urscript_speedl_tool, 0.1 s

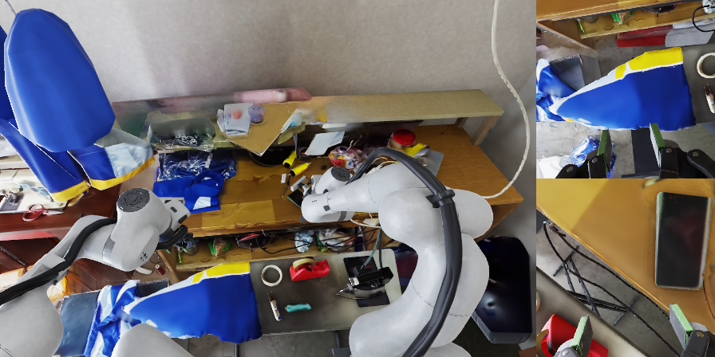R 158 1007 689, -22 96 18, 62 -1 78, 87. L -307 822 432, -1 99 17, 100 -1 7, 48. Camera 1079, -1 75 67, 100 1 0

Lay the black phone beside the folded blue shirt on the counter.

speedl(in_tool([0.066, 0.122, 0.029, -0.07, 0.07, 0.29]), a=5) # right
rq_move(0) # right
speedl(in_tool([0.000, 0.000, 0.000, 0.00, 0.00, 0.00]), a=5) # left
rq_move(114) # left
